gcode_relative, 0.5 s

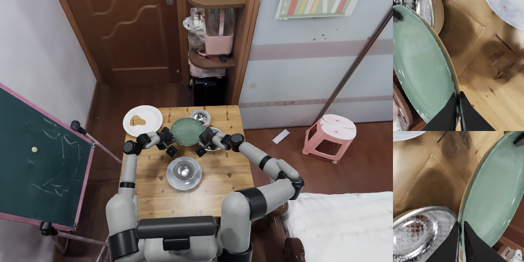R 521 -89 112, 43 52 -73, 48 56 68, 5. L 528 48 111, 35 -57 -75, -40 63 -67, 3. Camera -124 -42 1148, 56 -2 -83, -5 -100 -1

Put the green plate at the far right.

T1 G91 G1 X-0.5 Y0.4 Z0.5 A-0.2 B0.0 C-0.1 S0.0
T2 G91 G1 X1.5 Y2.3 Z-0.7 A0.3 B0.0 C0.3 S0.0
